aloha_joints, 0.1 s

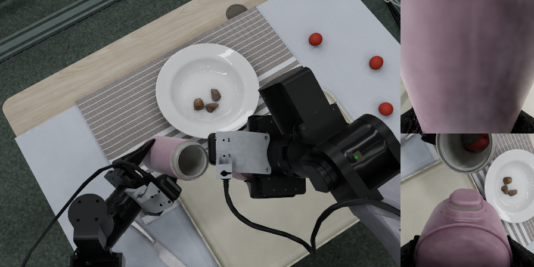R joints 2 73 83 -76 -9 -59, 272 -191 250, 40 18 -90, 83 -48 28, 65. L joints -28 115 49 56 37 41, 386 -93 116, 41 -90 -15, -79 -27 -55, 65. Camera 116 -6 956, 30 -19 -93, -52 -85 0
[-0.493, 2.013, 0.859, 0.971, 0.639, 0.709, 0.69, 0.029, 1.277, 1.455, -1.322, -0.160, -1.032, 0.69]

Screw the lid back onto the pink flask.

[-0.493, 2.013, 0.859, 0.971, 0.639, 0.709, 0.57, 0.179, 1.246, 1.523, -1.284, -0.072, -0.840, 0.25]
